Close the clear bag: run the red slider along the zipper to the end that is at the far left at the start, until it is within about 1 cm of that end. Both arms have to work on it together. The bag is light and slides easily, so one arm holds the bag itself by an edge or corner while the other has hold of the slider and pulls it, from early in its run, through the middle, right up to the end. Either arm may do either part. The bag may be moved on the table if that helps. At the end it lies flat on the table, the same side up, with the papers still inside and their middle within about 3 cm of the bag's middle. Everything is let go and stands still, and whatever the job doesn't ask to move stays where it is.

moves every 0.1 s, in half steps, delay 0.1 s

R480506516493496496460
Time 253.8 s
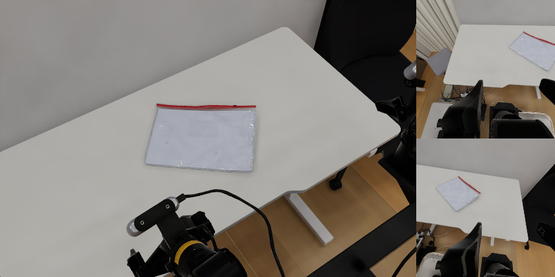C554 R602676407453566559576496565100 L474678320455571554579504561100

R462514530488492490460
R444522548481488488461
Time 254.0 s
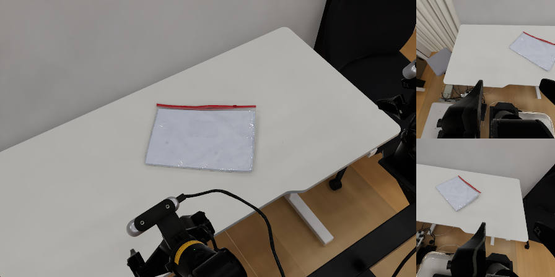C554 R601677407453567558576496565086 L474678320455571554579504561100

R437528555478488491480
R435530558475488491492
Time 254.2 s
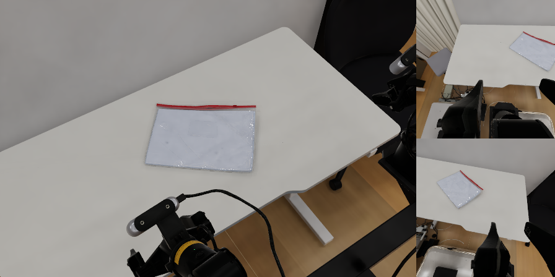C554 R596679411455573551573497569051 L474678320455571554579504561100

R452522543483492494500
R455526542482494496500
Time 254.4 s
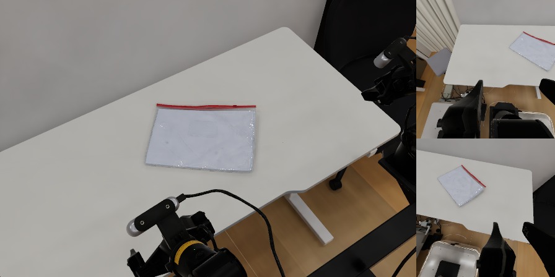C554 R591682415456578544571500571047 L474678320455571554579504561100

R455530550478496498500
R448534560473496497500
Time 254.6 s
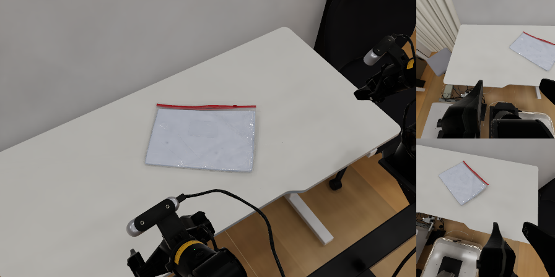C554 R588685418457582538569503572047 L474678320455571554579504561100

R460520548481496500500
R460524548483500501500
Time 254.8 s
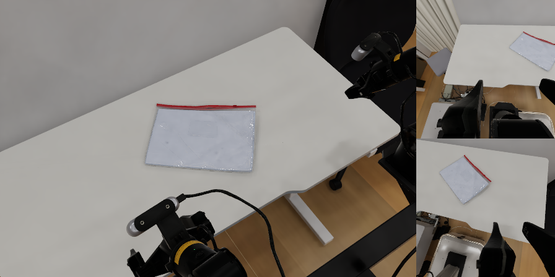C554 R584688421457585530569509572047 L474678320455571554579504561100

R460534553478502501500
R455544561474502500500
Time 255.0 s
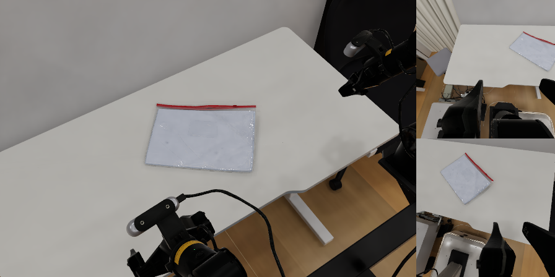C554 R582690424457587525568513572047 L474678320455571554579504561100

R465530549483502501500
R465534549482504503500
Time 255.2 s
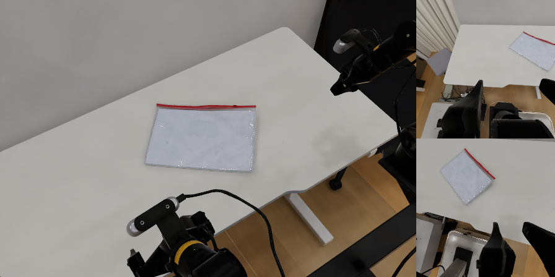C554 R578695428458589518569518570047 L474678320455571554579504561100

R464542550479504503500
R457552558475504503500
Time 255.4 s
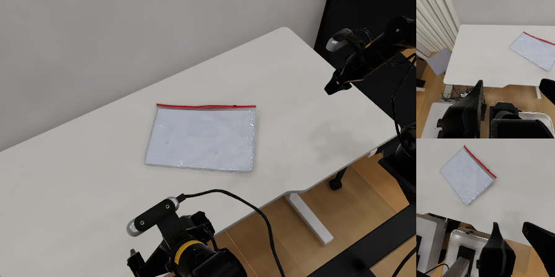C554 R576697430458590515569521569047 L474678320455571554579504561100

R467538545482504503500
R468540544483504504500
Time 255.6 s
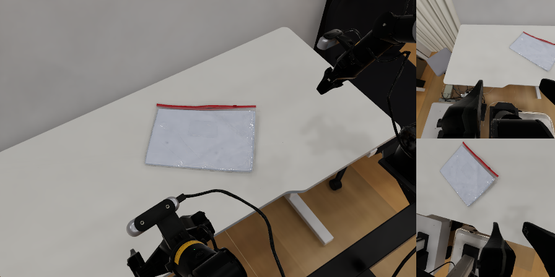C554 R572702435458591506570528566047 L474678320455571554579504561100

R467548545481506504500
R461560551475506506500
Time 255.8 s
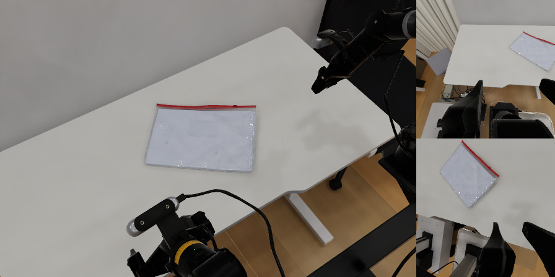C554 R570704437458591503570530565047 L474678320455571554579504561100

R470544540482506505500
R469546537482506505500
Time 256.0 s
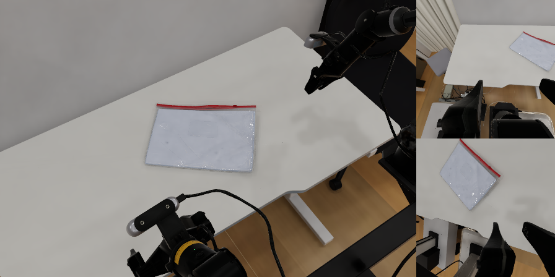C554 R567709441457590497571535561047 L474678320455571554579504561100

R465552537481506507500
R459564543476506508500
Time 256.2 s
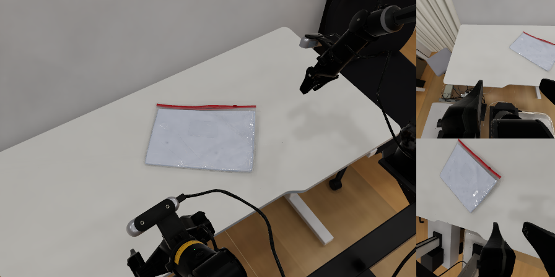C554 R564714444456589493571540557047 L474678320455571554579504561100

R470548533481504507500
R469548528482504510500
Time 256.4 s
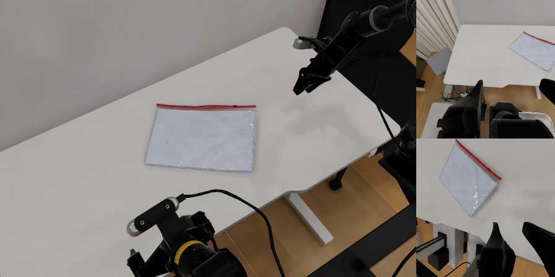C554 R561719448454588489572544553047 L474678320455571554579504561100

R462552526481504512500
R458564530477506514500
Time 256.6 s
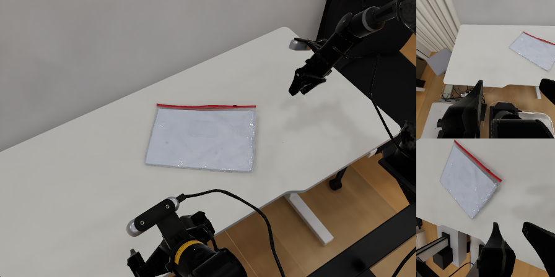C554 R559723450452587485572548551047 L474678320455571554579504561100

R467548522481504512500
R467548519480504513500
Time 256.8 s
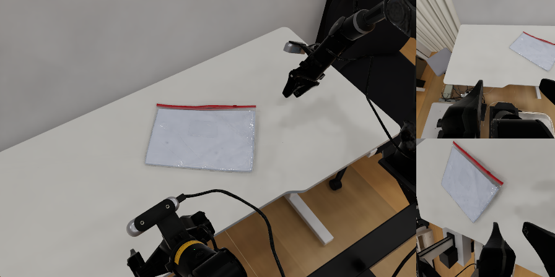C554 R555729452450584481571553546047 L474678320455571554579504561100

R461554521479504515500
R456564525478506517500
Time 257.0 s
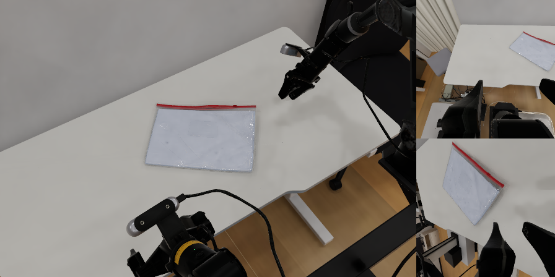C554 R554732453448583479571556544047 L474678320455571554579504561100

R468548518482504514500
R469542516483504515500
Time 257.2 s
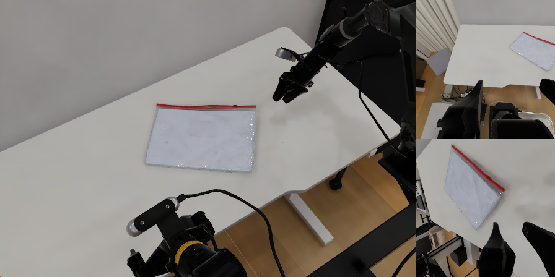C554 R549739455444579474569562538047 L474678320455571554579504561100

R470538514486504515500
R468538513488504516500
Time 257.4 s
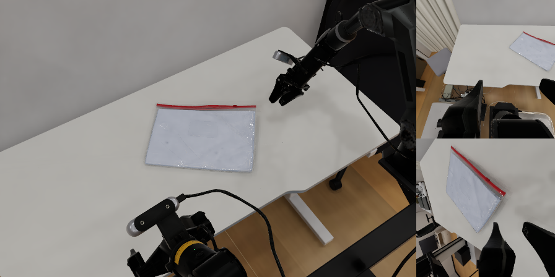C554 R547742457441576472568565534047 L474678320455571554579504561100

R479526508490502512500
R481520504490502512500
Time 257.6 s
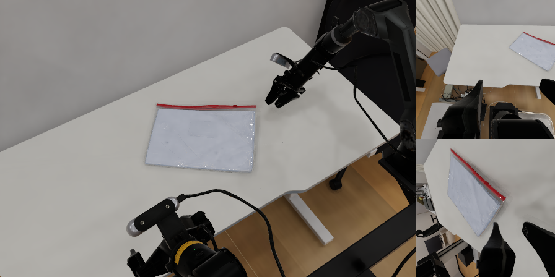C554 R545746458439573471566568531047 L474678320455571554579504561100

R482516505491500511500
R485516505493502512500
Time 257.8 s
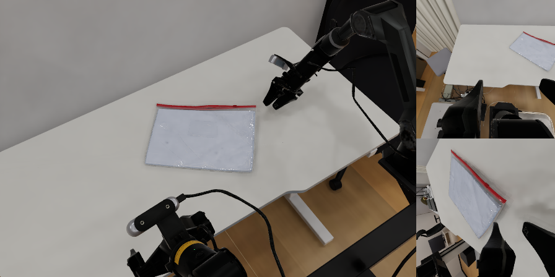C554 R543748458437571470565570530047 L474678320455571554579504561100

R488514504494502510500
R489512503494500510500
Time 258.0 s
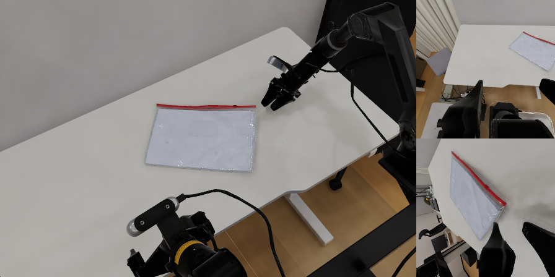C554 R542749459435570469564572528047 L474678320455571554579504561100

R488510504495500508500
R491508504495500508500
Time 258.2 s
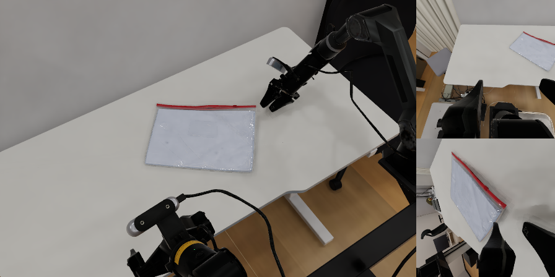C554 R541751459434568468563573527047 L474678320455571554579504561100

R491508504495502508500
R492506502495500508500
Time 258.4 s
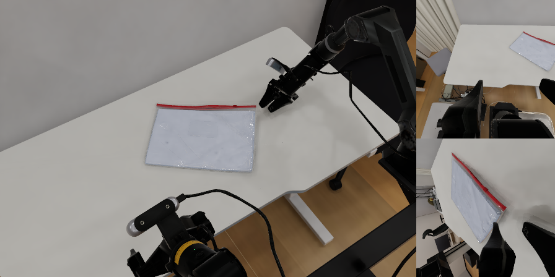C554 R541752459433567468562574526047 L474678320455571554579504561100

R494502501496500507500
R497498501497500505500
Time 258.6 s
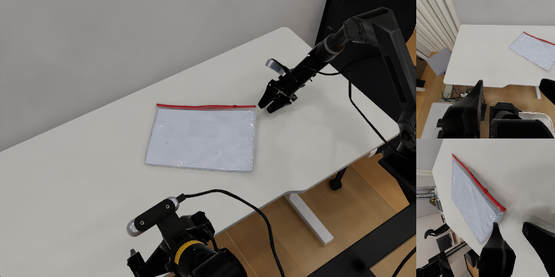C554 R540752459433566468562575525047 L474678320455571554579504561100

hold
hold
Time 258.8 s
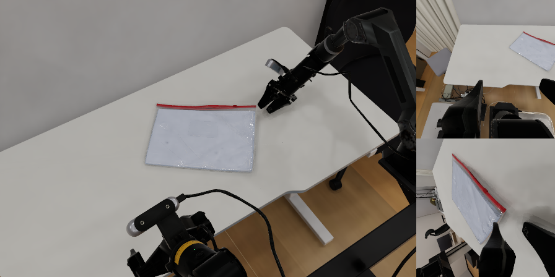C554 R540753459432566467561575525047 L474678320455571554579504561100

R487506494500498504500
R476514490500496504500
R453522477498494503500
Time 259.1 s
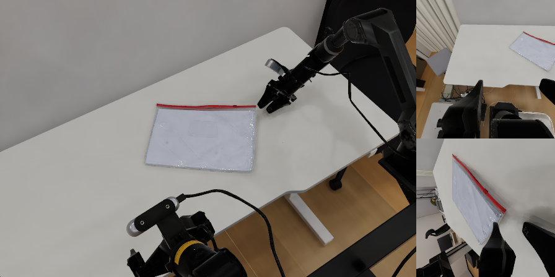C554 R539753460432566468561575524047 L474678320455571554579504561100

R433524468498492503500
R431518466499494502500 L501500506500498493460
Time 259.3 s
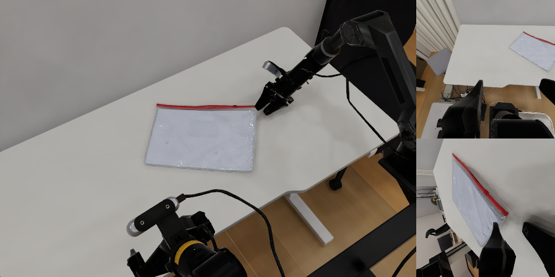C554 R538754459432565467560576525047 L474678320455571554579504561100

R442512473 L501500510500496488460
R461506483 L502502520499494476467
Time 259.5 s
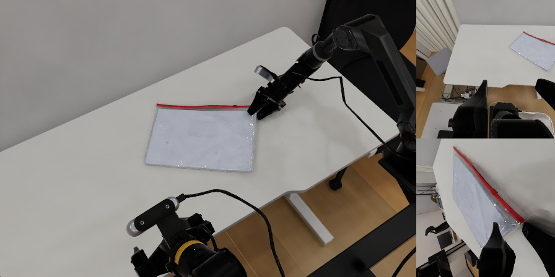C554 R530756455432565464559576527047 L474678321455571554579503561076

R475504491 L503500530500492469486
R486504496 L505496536501490465495
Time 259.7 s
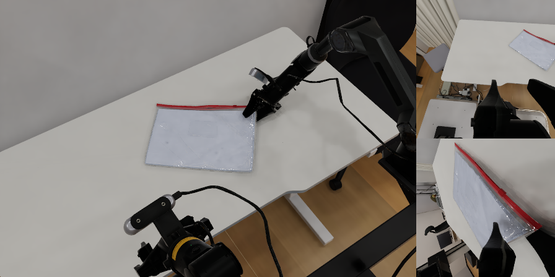C554 R527757453433565464559576527047 L474679322459575552578499562055

R491504499 L505494541502488463500
R494502499500502500473 L506492544502486463500
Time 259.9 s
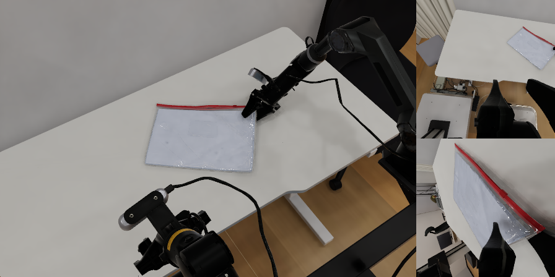C554 R527757453432565465559576527047 L474679324465579550576492565052

R496502500500500500473 L507492545501486465500
R495502497500500500465 L509492546501484465500
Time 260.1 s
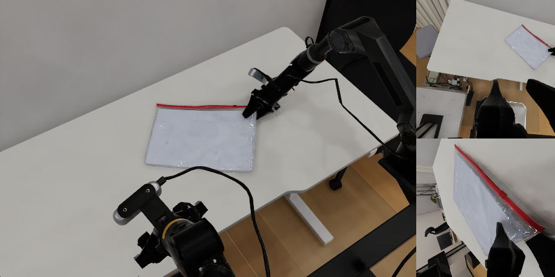C554 R527757454432565465559576526031 L475679327472583548572486567052

R497502498500500500472 L511492547502484466500
R497504498500500500473 L511492550500482467500
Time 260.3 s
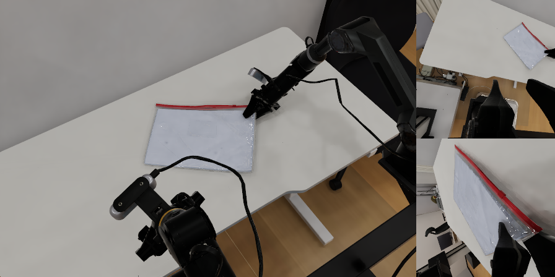C554 R527757454432564465559576526027 L475679330478586546568480571052

R498504496500500500474 L513492551500482467500
R499496494503498499474 L515492552499480468500
